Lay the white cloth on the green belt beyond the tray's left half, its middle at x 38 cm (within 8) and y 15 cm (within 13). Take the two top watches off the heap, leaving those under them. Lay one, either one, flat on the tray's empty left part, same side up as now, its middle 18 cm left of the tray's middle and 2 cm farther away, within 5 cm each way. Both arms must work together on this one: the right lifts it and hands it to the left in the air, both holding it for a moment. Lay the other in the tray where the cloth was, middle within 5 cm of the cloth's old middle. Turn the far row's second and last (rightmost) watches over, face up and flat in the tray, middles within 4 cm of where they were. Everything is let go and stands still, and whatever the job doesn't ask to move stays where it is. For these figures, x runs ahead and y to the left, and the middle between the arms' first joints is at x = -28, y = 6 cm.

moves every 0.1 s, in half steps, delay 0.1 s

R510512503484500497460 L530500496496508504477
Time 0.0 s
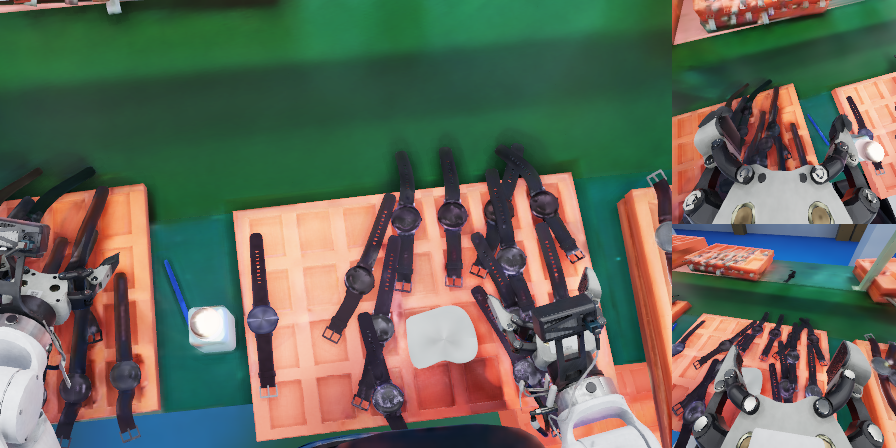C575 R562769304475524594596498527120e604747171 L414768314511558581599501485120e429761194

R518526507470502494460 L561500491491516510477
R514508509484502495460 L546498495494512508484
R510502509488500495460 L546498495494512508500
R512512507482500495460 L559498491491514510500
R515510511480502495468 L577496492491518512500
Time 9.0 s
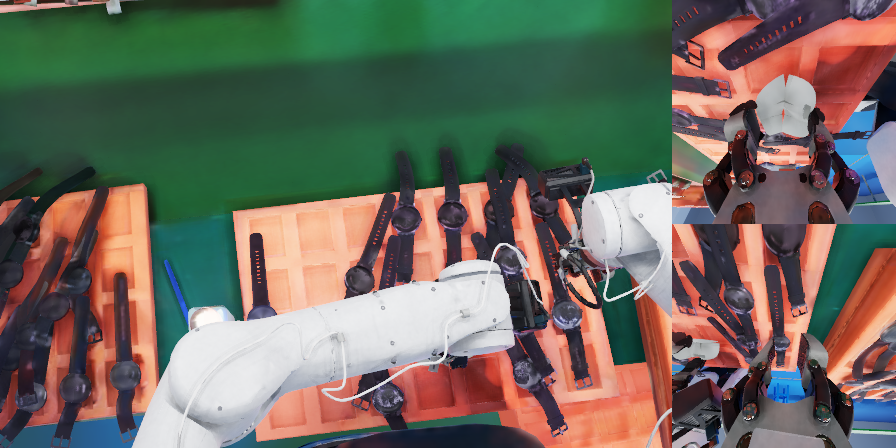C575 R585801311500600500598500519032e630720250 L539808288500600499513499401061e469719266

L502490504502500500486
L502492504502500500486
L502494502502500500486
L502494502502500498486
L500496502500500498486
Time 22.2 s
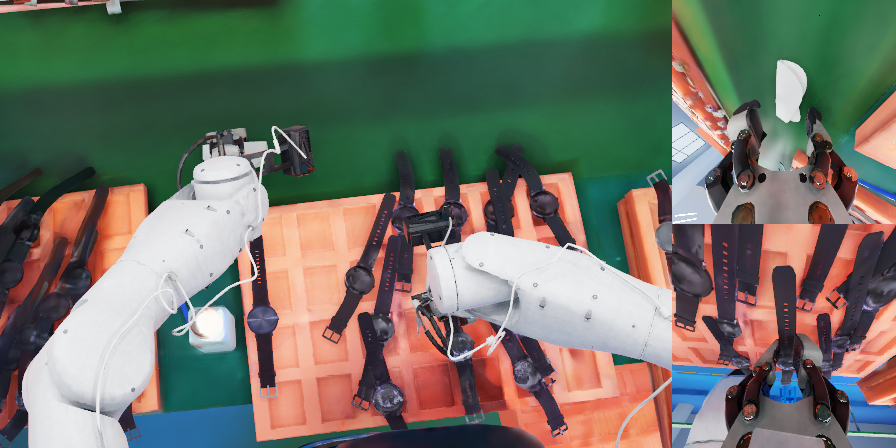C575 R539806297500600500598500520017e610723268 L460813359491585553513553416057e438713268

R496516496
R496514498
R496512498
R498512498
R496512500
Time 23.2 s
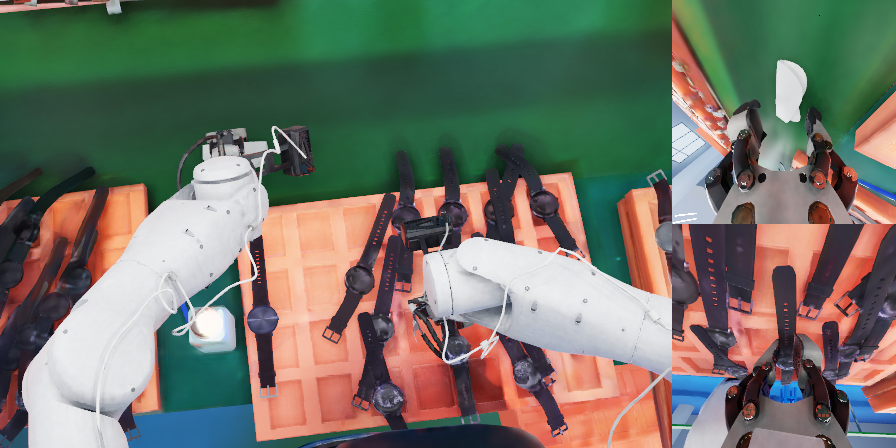C575 R539812297500600500598500520018e608727267 L460813359491585553513553416057e438713268

R496498498498498502514
hold
hold
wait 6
R504472504 L500472492
R506444506 L503442484
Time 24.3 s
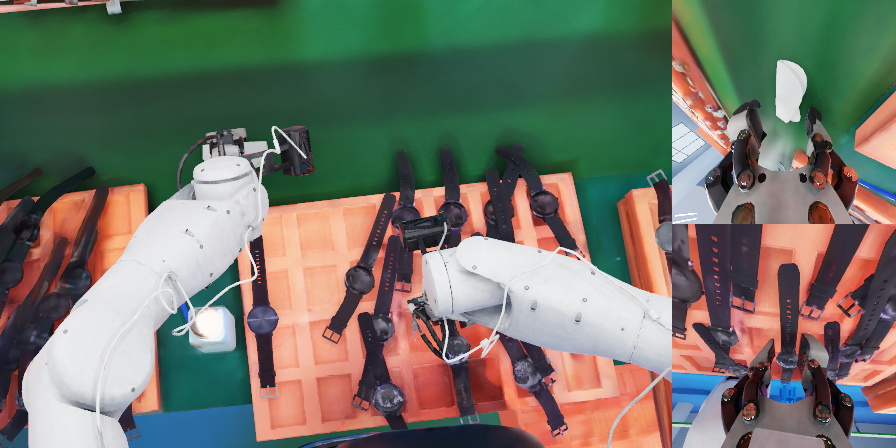C575 R539810296499600498598501521033e609725268 L460813357491585552513553416057e436711268

R518448535 L511430481500496496500
R531470556504502500500 L521438475500492492500
R539484562 L524450471499490490500
R539490560 L526464471499486488488
R541492562500504498500 L530476472499482486488
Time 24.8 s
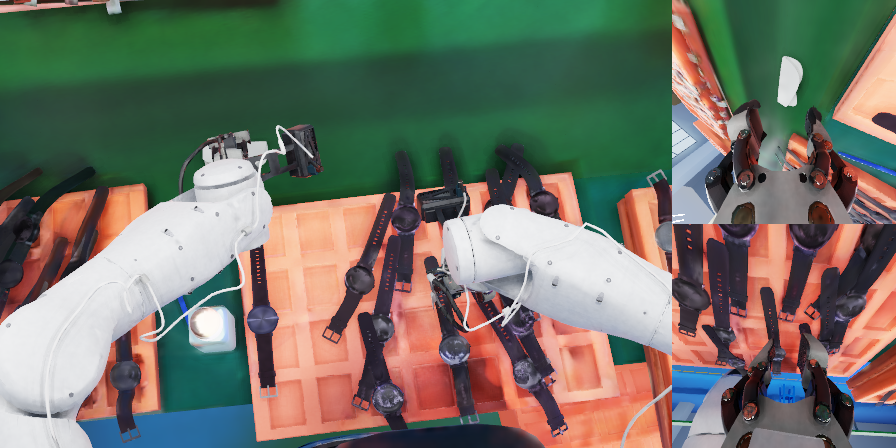C575 R545802307499600500598501521033e611720269 L464799351492586551523552417054e428702268

R544494565 L534484466499482484491e476506491
R528496544 L521490477501488490500e480508491
R526496543 L523494475499488488500
R531496552500502500500e493478512 L530492468497484486500
R541494564e491476514 L536488464497482484500
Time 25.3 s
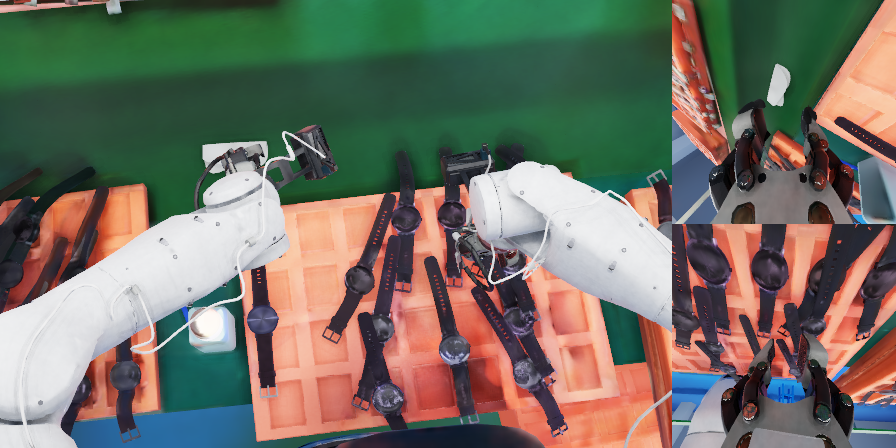C575 R554802320499600499598501518033e610718270 L471796344495587550540547421046e424702266

R528494546 L523494475499488490500
R526496541502502500500 L528492469499484486500
R529498548 L538488456497476480500
R526496539500504500500 L534490464497484484500
R509496517 L536492462497482484500
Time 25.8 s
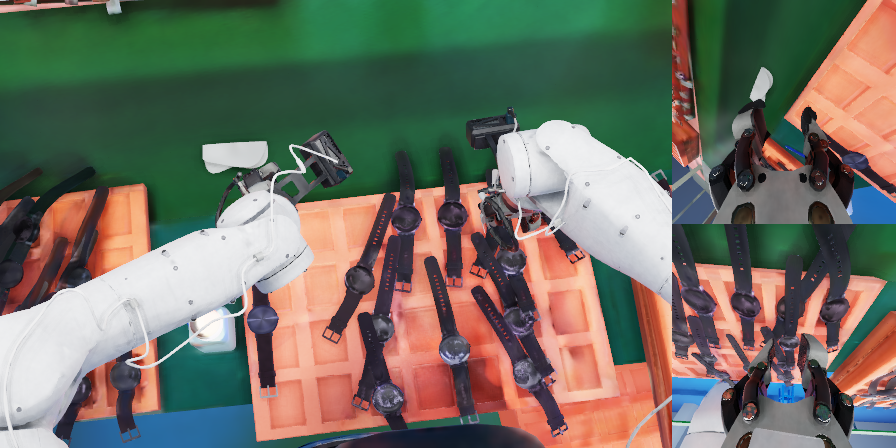C575 R562801332500600500599500516033e608715272 L480794336500588548557539428046e422704265

R498498504 L541488454497474480500
R496498502e498484506 L536492464497484484500e490522491
R496498502e498482506 L534490464497484484500e491524489
R502498504 L539488454497474480500
L536492462497484486500
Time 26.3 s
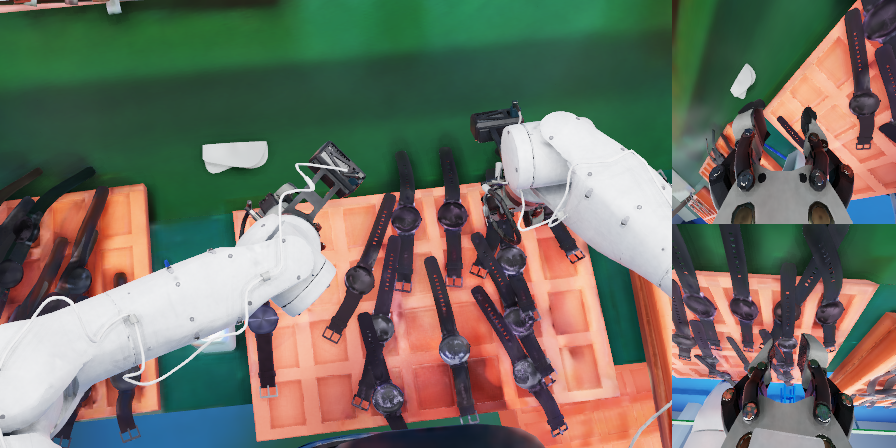C575 R562801332499600500599501516033e608713273 L489791327504588547576528442046e421708263

L536492462497484484500
L542486456497476480500
L536490462499484484500
L536490464499484484500
Re500486504 L545488454497476480500
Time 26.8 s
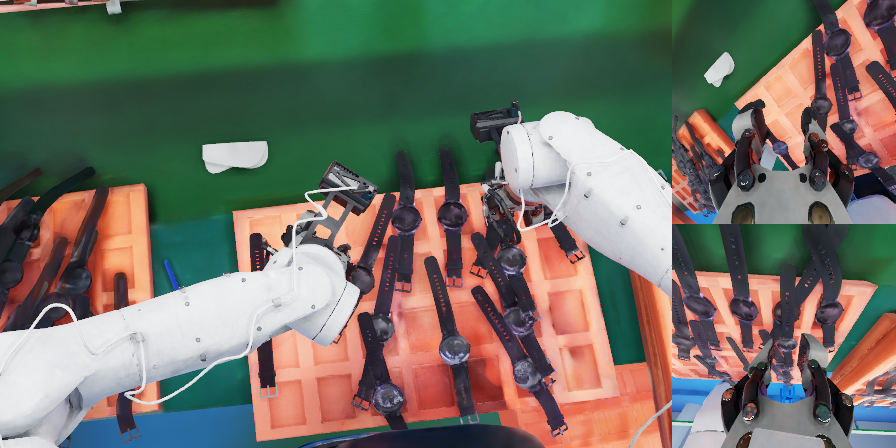C575 R562801332500600499599501516033e607713273 L497789318508588547588516455046e421714262

Re500484504 L538492462497484484500e505540488
L540490460497484484500e507546484
L545488452495474480500
L540492460497484484500
L538500456493484480500
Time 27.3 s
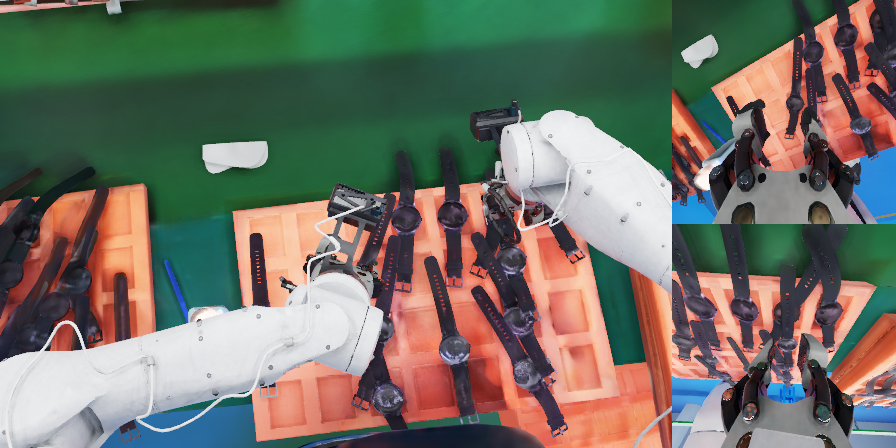C575 R562801332500600500599500516033e607711274 L507786309512587548595503470046e424728255

L534494462495482482500
L538496456493482482500
L528498467495488488500
L521498475497490490500
L517494483499492490500
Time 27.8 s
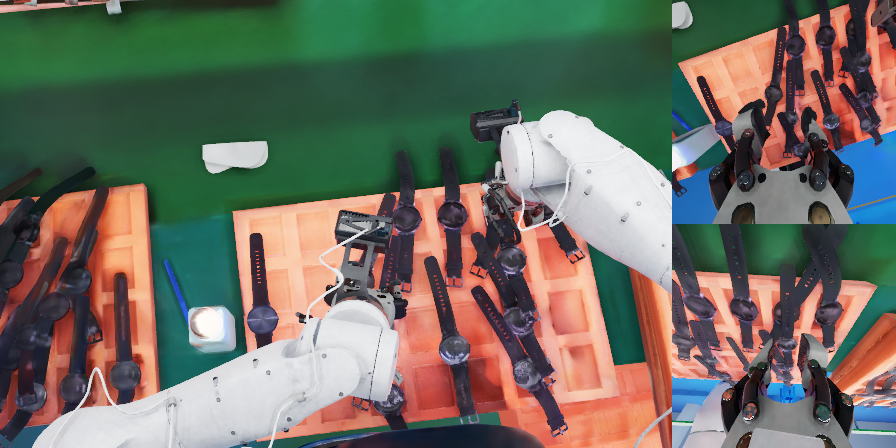C575 R562801332500600499599501516033e607711274 L513784303515586549598493483046e432747243

Re498488504 L519496479497492490500
Re498486504 L513496485498494494500
L515498485496494494500
L511498489498494494500e515516481
L513496487498494494500
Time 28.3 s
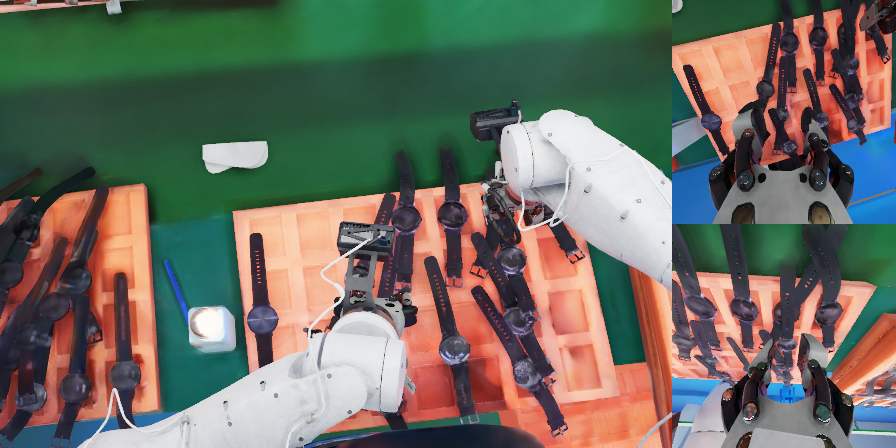C575 R562801332500600500599501516033e607710274 L516783300517586549598487489046e437753237

L511498487498496496500
L506498492
L502498496
hold
hold
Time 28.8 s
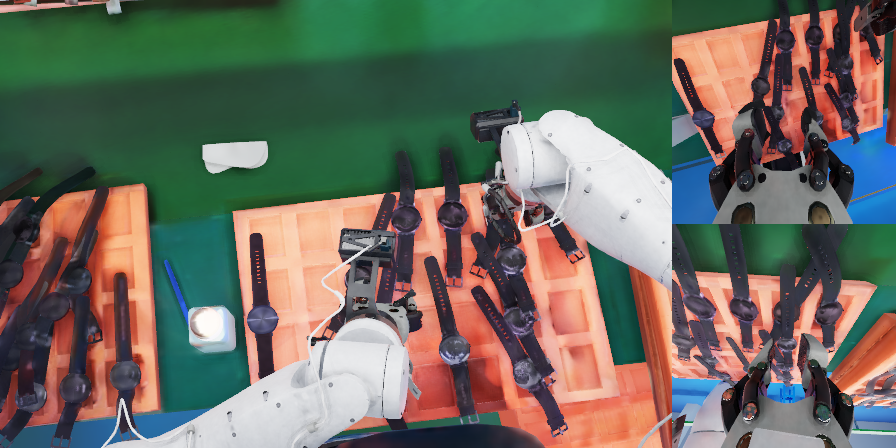C575 R562801332500600499599501516033e607710274 L517783298519585549598484490046e438755235

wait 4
R498518500 L500500500500500500500
R498532502
R500538500
R502524498
R502518498
R500518500
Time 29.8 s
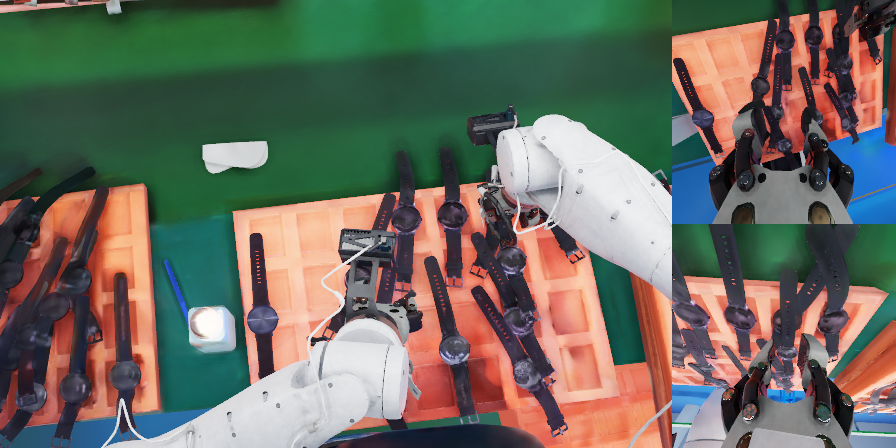C575 R562807333499600500599501516033e605712275 L517783298519585549598484490046e438755235

R500520500
R500518498
R500514498
R500514498
R500516498
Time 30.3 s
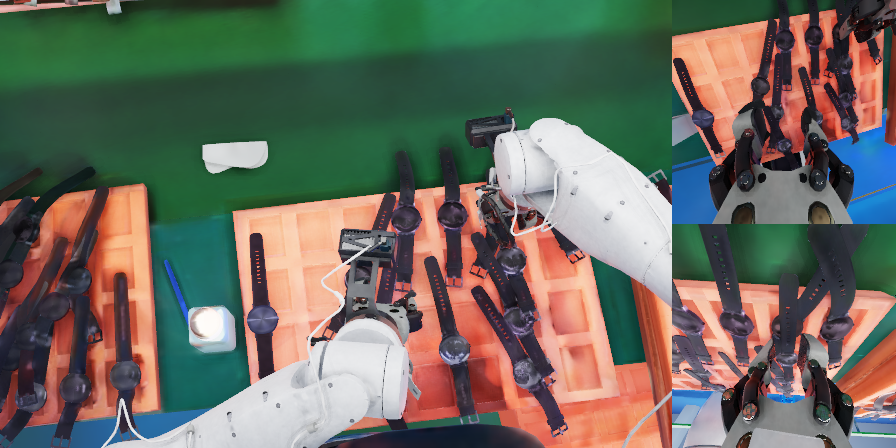C575 R562810333499600500599501516033e603714275 L517783298519585549598484490046e438755235

R502514498
R500508498
hold
R500502498500500500467
R502502498500500500467
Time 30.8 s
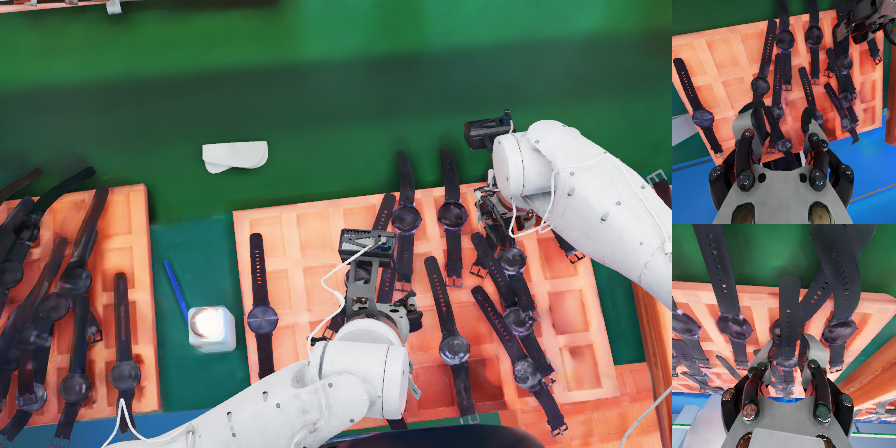C575 R562812333499600500599501516021e603715275 L517783298519585549598484490046e438755235

R502502498500500498479
R502502498500500498482
R502502498500500498482
R502502498500500500482
R502502498
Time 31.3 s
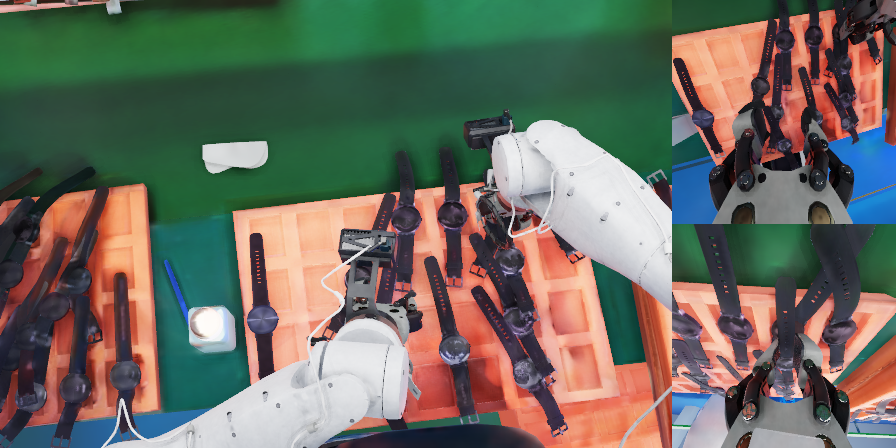C575 R561812333500600500599500516018e603714275 L517783298519585549598484490046e438755235

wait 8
R502478498
R502452498
R486430507502502500490
R471424514504504500490
R447442515502510496490
R427462514502518494490
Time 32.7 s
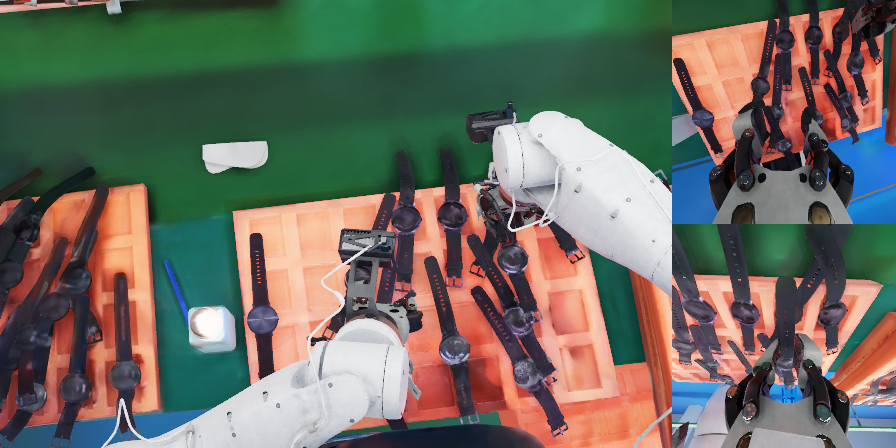C575 R559800333503600499599497511018e602710276 L517783298519585549598484490046e438755235

R425474510502516496490
R429480512502516494490
R427482514500518494490
R425484512500514496490
R431486512502514496490
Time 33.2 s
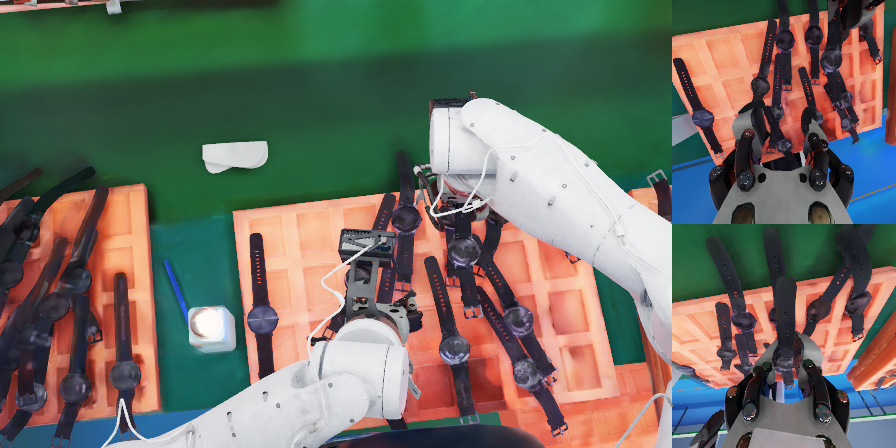C575 R542797334509600498599491496018e588709281 L517783298519585549598484490046e438755235

R437488509500514494490
R442488507500512496490
R454490507502510498490
R470492504500508498490
R474492503e466484502
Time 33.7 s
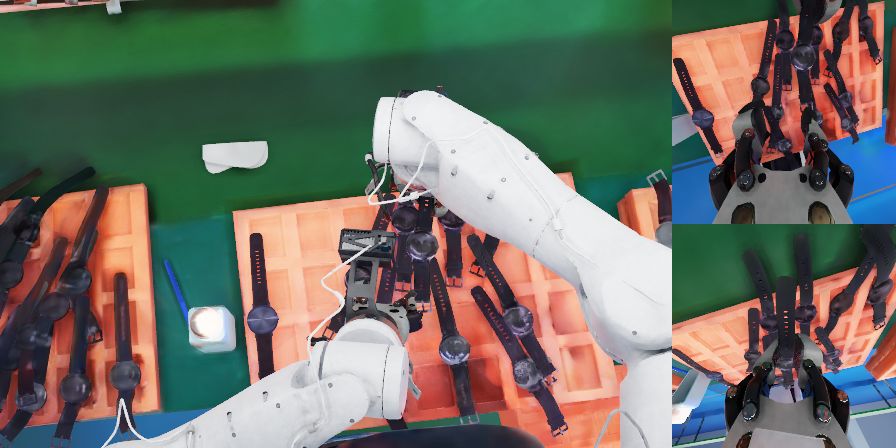C575 R531796336513599497598486486018e574709283 L517783298519585549598484490046e438755235

R476492505500506500490e466482502
R479488511504504498490
R479488509504504498490
R480490507502504498490
R480492505
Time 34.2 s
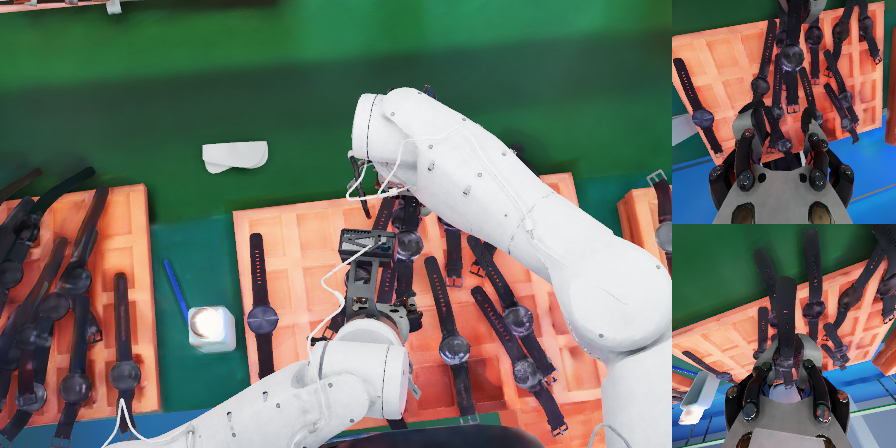C575 R527795336515599497597485482018e568708283 L517783298519585549598484490046e438755235

R480492505500504500490
R484494503
R490494503
R494494502e494486502
R494494502e496486502
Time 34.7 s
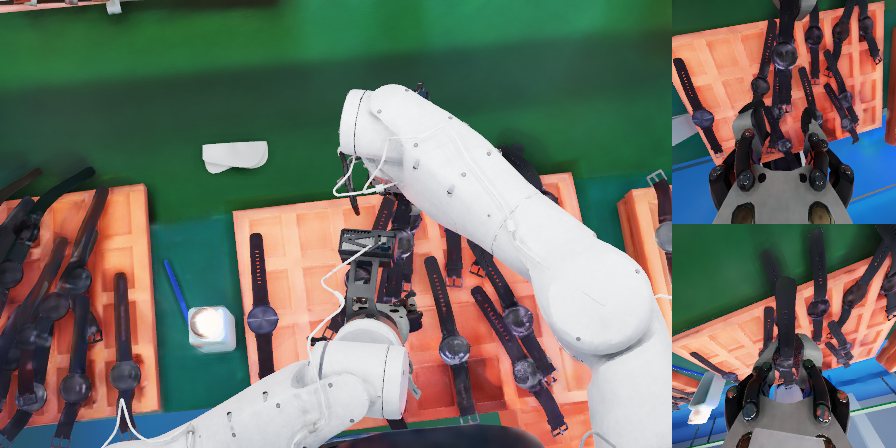C575 R524795336515599496597485479018e564708282 L517783298519585549598484490046e438755235

R498492506
R496496502
hold
hold
hold
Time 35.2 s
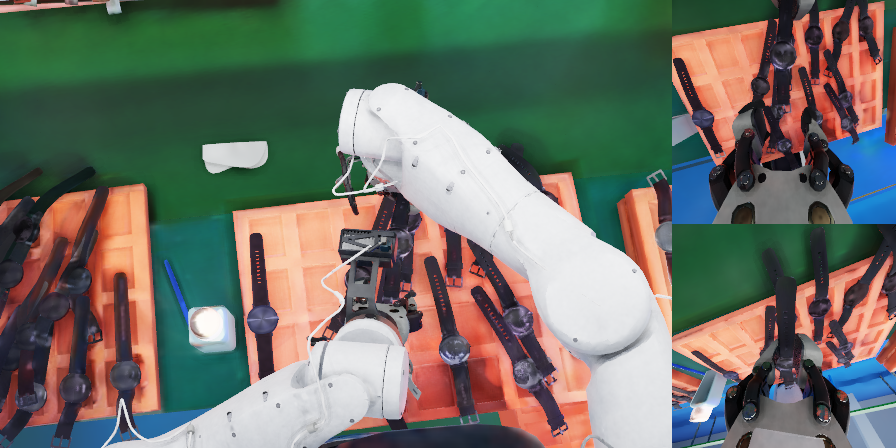C575 R524794336515599497597485480018e563707283 L517783298519585549598484490046e438755235

hold
hold
hold
L503520510
L507534516
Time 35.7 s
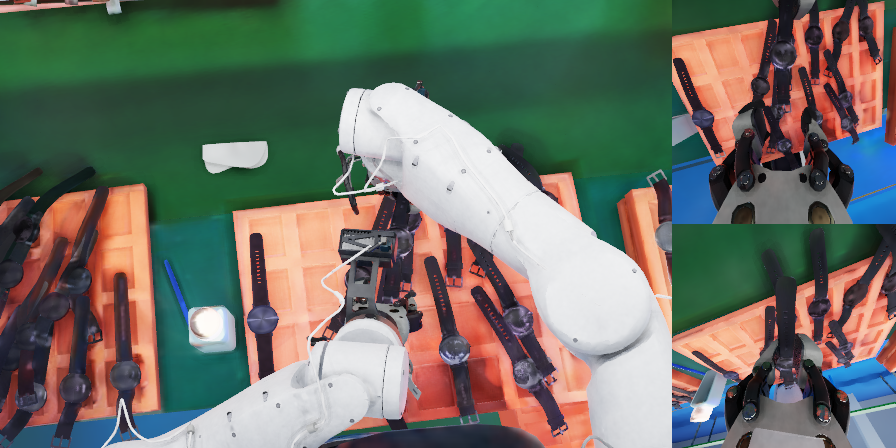C575 R524794337515599497597485480018e563707283 L518784299519585549598484490046e439755234

L505540514e534524464
L505532512e538524460
L506530506
L504524508
L502518508
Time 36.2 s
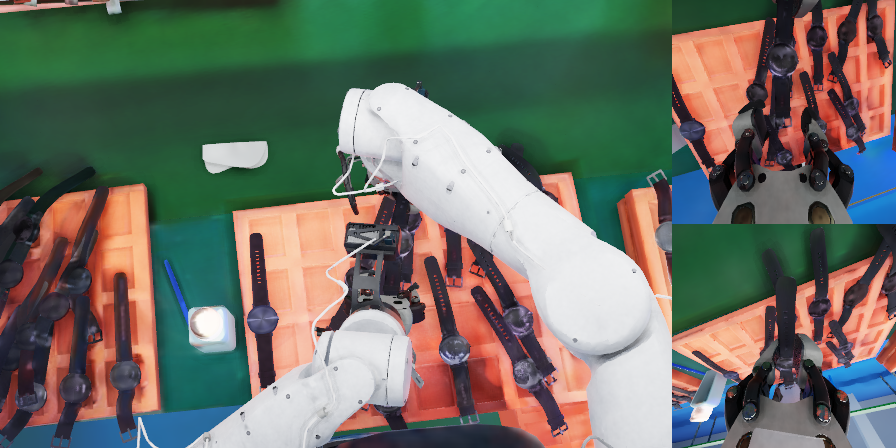C575 R524794336515599497597485480018e563707283 L519791302519585549598484490046e445759228

L502514506e529512476
L500512504e532514472
L504514498
L502514504
L502512506
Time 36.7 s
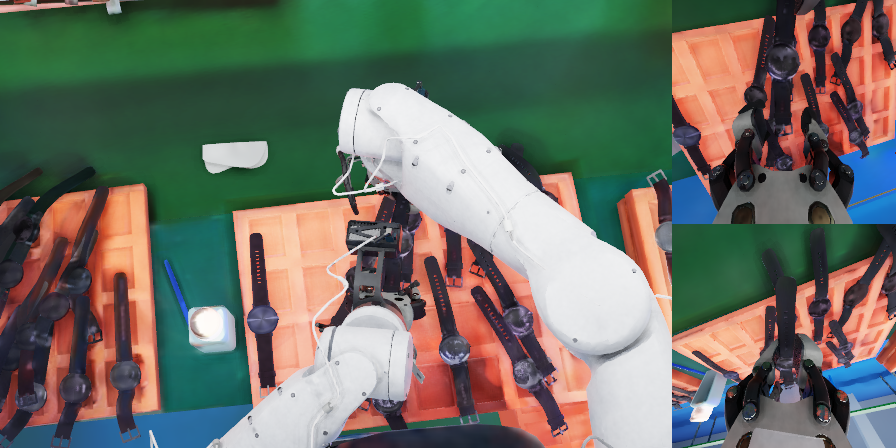C575 R524794336515599497597485480018e563707283 L520794304519585549598484490046e449761224

L500508504e517504487
Le517504489
L500504498496500500460
L500504498498500500460
L500500500500500500467
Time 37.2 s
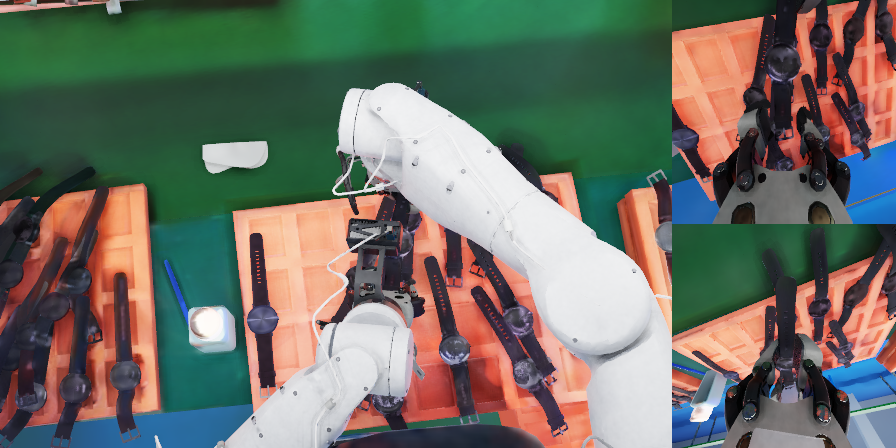C575 R524794337515599497597485480018e563706283 L520795304519586548598484490020e451761223

L500500500500500500481
L500500500500500500481
L500500500500500500481
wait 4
R500500500500500500530
R500500500500500500530
R500500500500500500525
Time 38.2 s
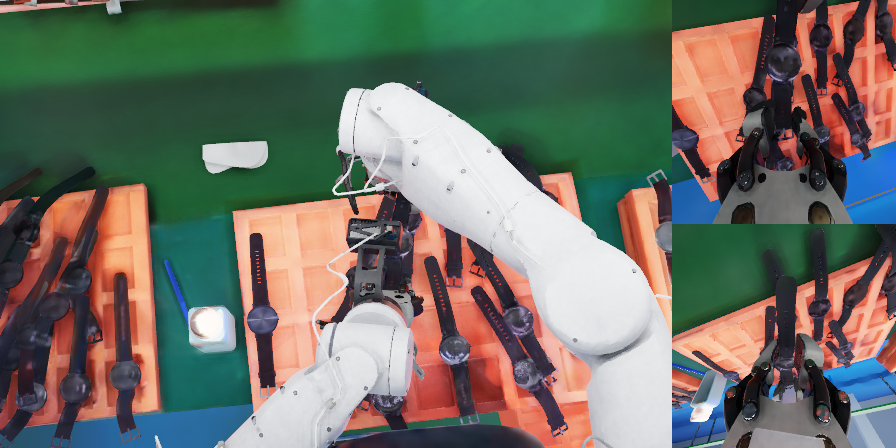C575 R524794337515599497597485480040e563706283 L520795304519585548598484490020e451761223

R500500500500500500508
hold
hold
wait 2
R502472502
R504444502
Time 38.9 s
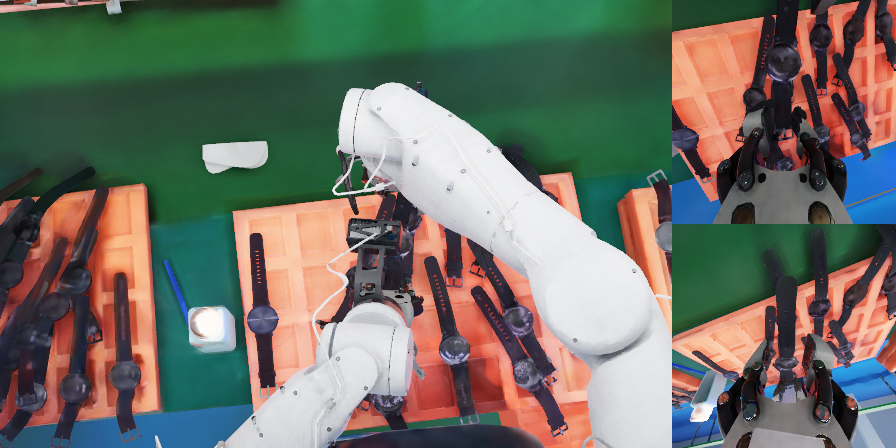C575 R524793336515599496597485480047e566705283 L520795304519585548598484490020e451761222

R523460525512492503484
R540494544522480507484
R548526543520476509489 L483504487500498502490e505508474
R546538541520478509500e560512497 L467508476500496504490e496512458
R535534528514484507500 L473510474
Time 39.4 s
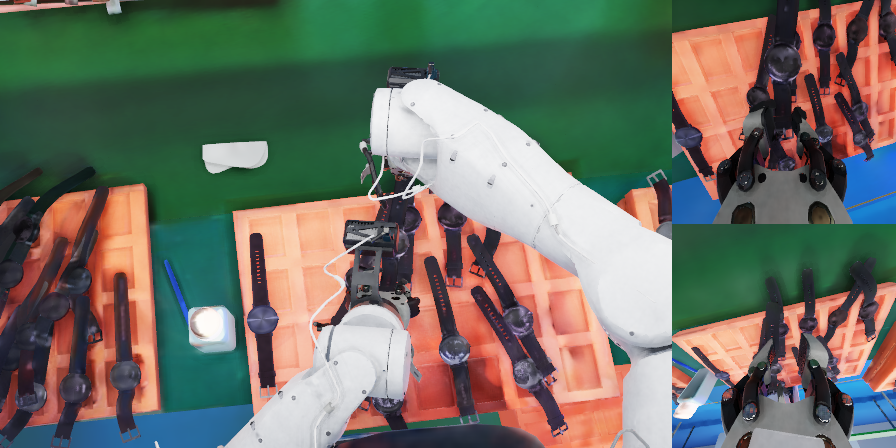C575 R531792345508599513600493494032e576702283 L517796302517586549599485491020e451762219

R537532526512486505500 L462512470500498504490
R536536534516482507500 L446514463500496508490
R538536530514484507500 L446516461500496508490e481508445
R537532526514486505500 L450514459500496508490e487508437
R532530530514486505500 L447516453500494506490
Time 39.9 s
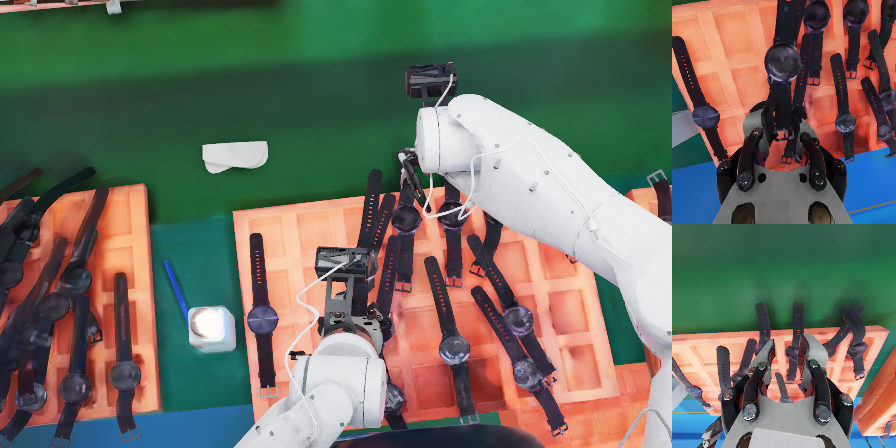C575 R538799353499597526600499509032e586706282 L506798294511586549599491494020e445764209

R533528524512488505500 L448516459500496506490
R523518513506494502500 L448514463500496506490
R512506503 L452512467500496506490e491498443
L458512472500496506490e501498442
L469510472500496504490
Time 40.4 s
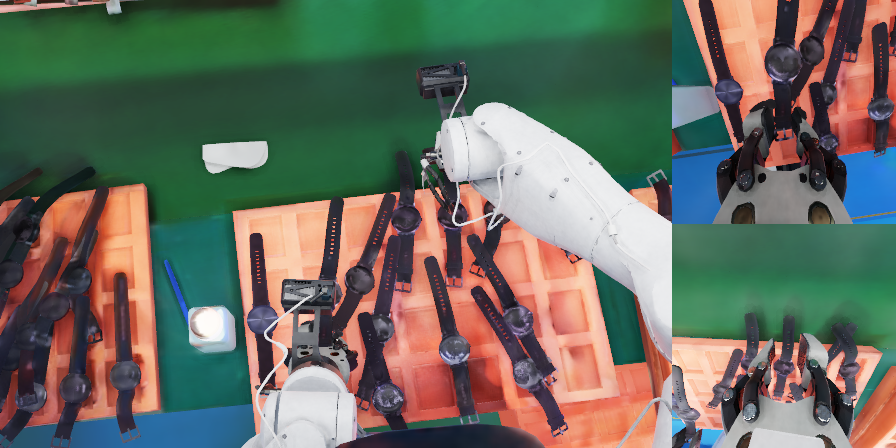C575 R542803356495595530599501515032e589708281 L494802285505587549600496498020e441764197

R504500502 L481504485
R504500502 L483504487
L483504489500498502490e506498472
L483506489e510498470
L489504489
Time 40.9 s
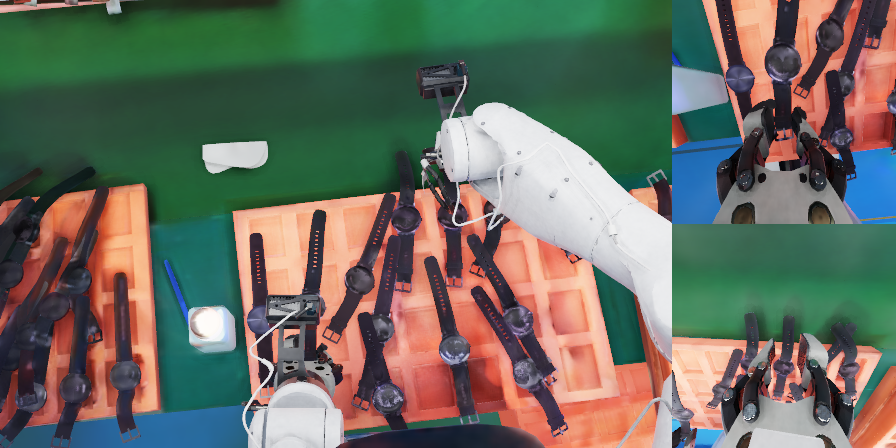C575 R542803356495595530599500515032e589708281 L489803282502587549600498499020e440763190

L488502491500498502490
L486502491
L486504491
L490504493e507496480
L494502498e511498485
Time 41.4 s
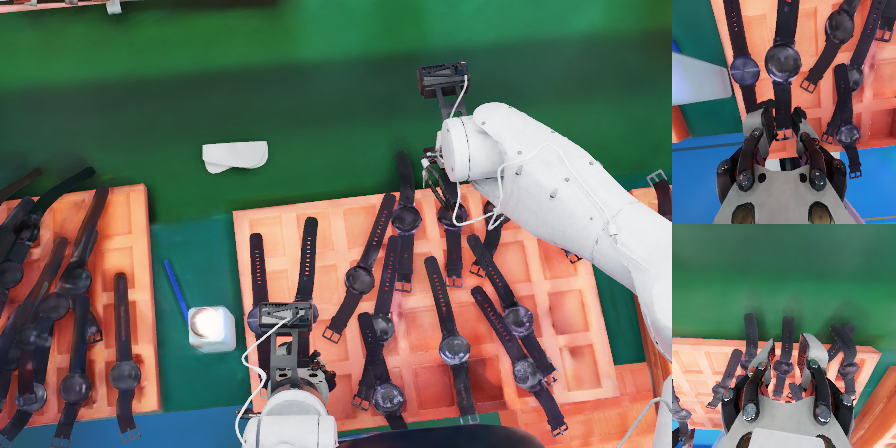C575 R542803356495595530599500514032e589708281 L487804280501587549600499500020e440762187

hold
hold
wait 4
R500518502 L500512502502500502490
R500532502 L500522504
R498538500 L500530500
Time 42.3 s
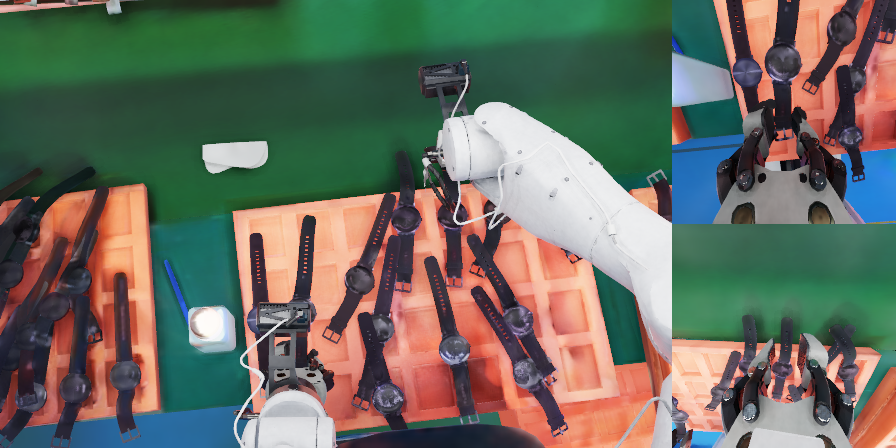C575 R543806356495595531599500514032e589710281 L487805281500586551600500500020e441762185

R498524498 L500520498
R498518500 L498514498500502500490
R498518500 L500512500
R496518500 L496514498e511500491
R496516500 L496514498e513500491
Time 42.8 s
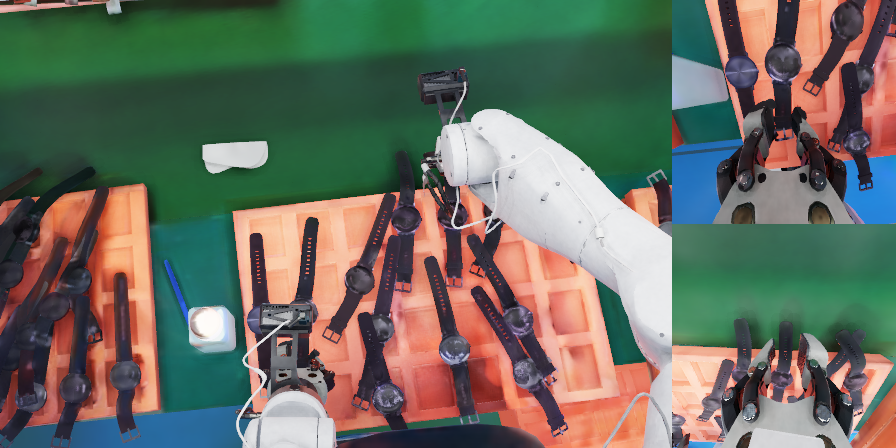C575 R543811356495595530599500514032e586713281 L487809281501586551600500499020e441762184

R496512500 L500510498
R498514498 L500512498
R496514500 L500512500
R496512500 L500512498
R496506500 L500508498
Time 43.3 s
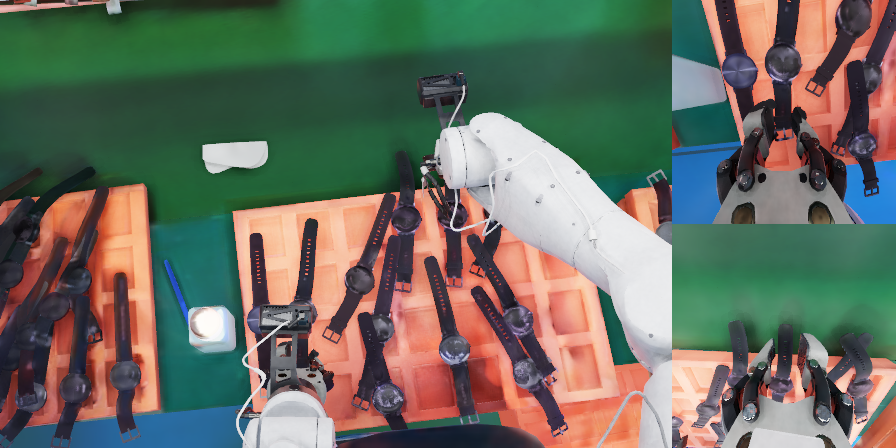C575 R543814357495595530599500514032e585715281 L487811281501586551600500499020e443762183

L500504498
R496500500500500500468 L500504498498500500519
R496500500500500500468 L500504498498500500519
R498500498500500500480 L500502498498500500516
R500502498500500500482
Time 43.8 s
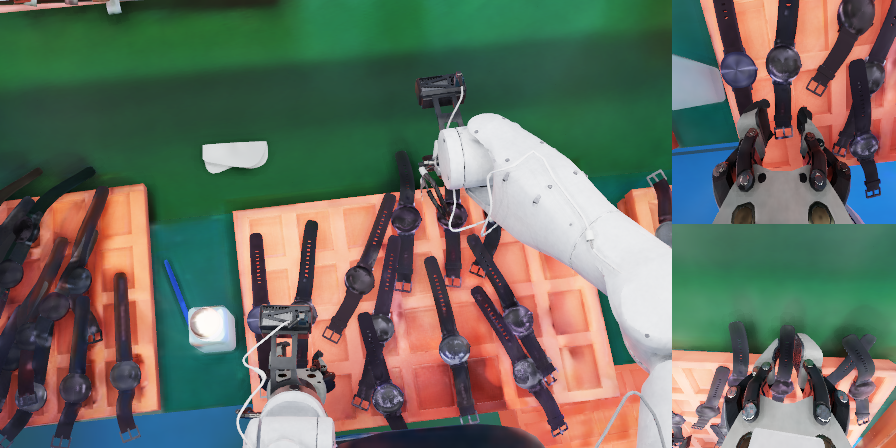C575 R543814357495595530599500514019e585715281 L487811281501586550600500499037e443762183

R500500500500500500482
R500500500500500500482
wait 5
R500484500 L500474500
R500466500 L502446500
R500446502 L511430511508504498500
R500438502 L519432515512508495500
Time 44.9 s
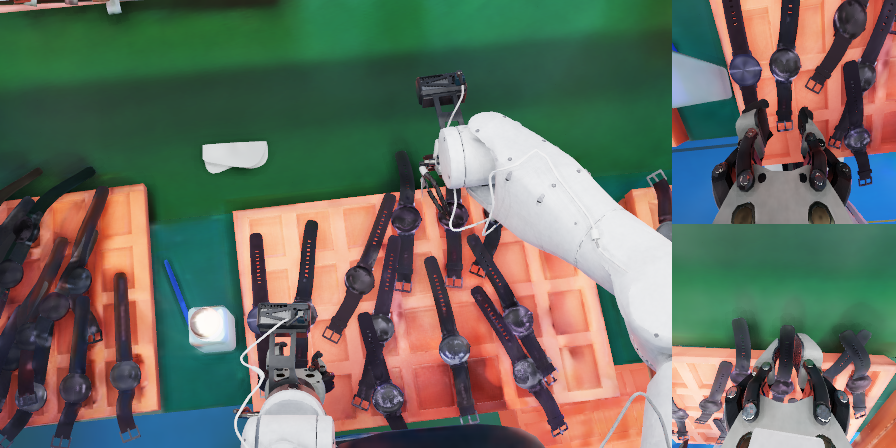C575 R543809356496595530599500514019e587712281 L487803281501586551600500498037e442762184

R502436498 L523448515519514491508e497496482
R506438496 L525460517527520489508e482490469
R508448494500510502490 L525474513527520487505
R508458492502522502490 L525476515527520489500
R507464490502526500490e520496495 L527476520527520489500
